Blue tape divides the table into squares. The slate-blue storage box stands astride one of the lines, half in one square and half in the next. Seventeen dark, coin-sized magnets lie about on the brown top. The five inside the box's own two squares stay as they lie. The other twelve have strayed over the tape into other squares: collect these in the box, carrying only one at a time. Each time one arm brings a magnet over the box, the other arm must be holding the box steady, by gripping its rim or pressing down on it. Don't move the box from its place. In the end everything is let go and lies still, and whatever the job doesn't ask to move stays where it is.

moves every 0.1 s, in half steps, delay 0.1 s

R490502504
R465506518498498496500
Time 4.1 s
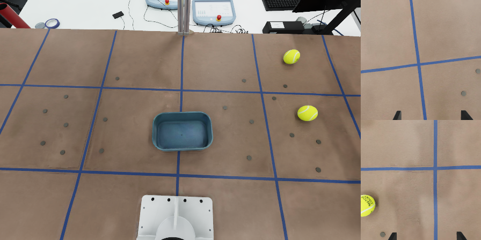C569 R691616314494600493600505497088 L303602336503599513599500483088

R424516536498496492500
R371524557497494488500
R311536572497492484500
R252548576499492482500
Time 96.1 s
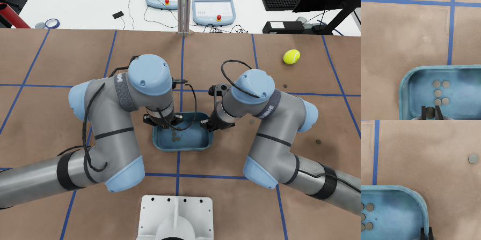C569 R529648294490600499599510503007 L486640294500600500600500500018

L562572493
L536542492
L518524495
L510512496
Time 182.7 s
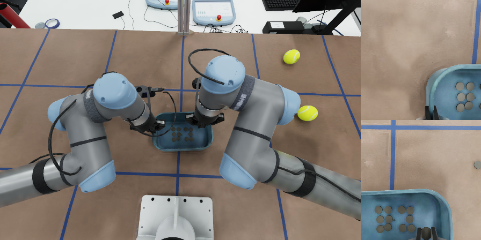C569 R516641296501600500600499500018 L471648292510599500599490503007

R429540486
R464522492
R482512497
R492506498
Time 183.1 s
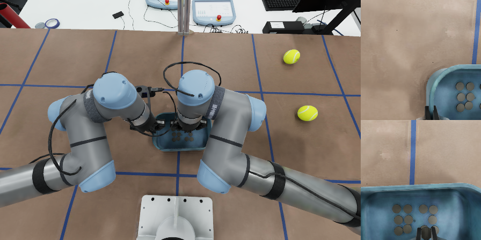C569 R505647293501600500600499501018 L471648292510599500599490503007

R496504500
hold
hold
hold
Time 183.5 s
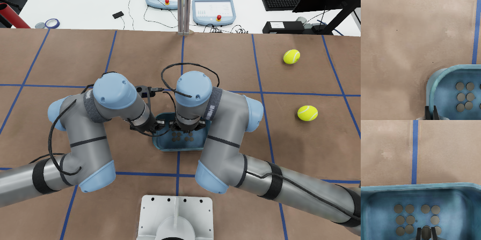C569 R504648293501600500600499501018 L471648292510599500599490503007

hold
R502512500
R502524500
R502534500
R502544500
R504548500
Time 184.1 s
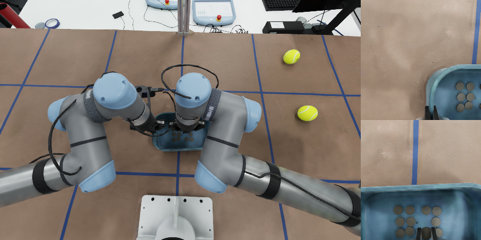C569 R504650293500600500600500501018 L471648292510599500599490503007

R504550500
R504544498
R504538498
R504526498500500500518
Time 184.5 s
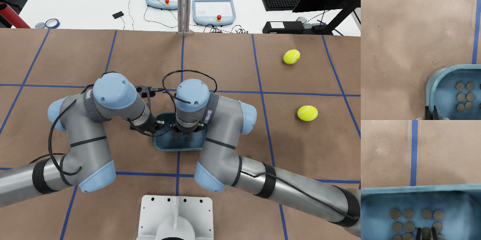C569 R504655293500600500600500501018 L471648292510599500599490503007

R504516500500500500518
R504498500500500500518
R504482500500500500518
R504470500500500500511
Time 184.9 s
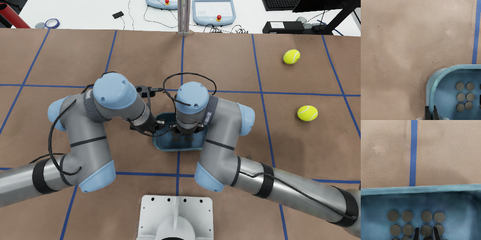C569 R504657293500600500600500501030 L471648292510599500599490503007

R502460500
R504454502 L498500498500500500528
R504452502 L498498498500500500528
R502450502 L498496498500500500528
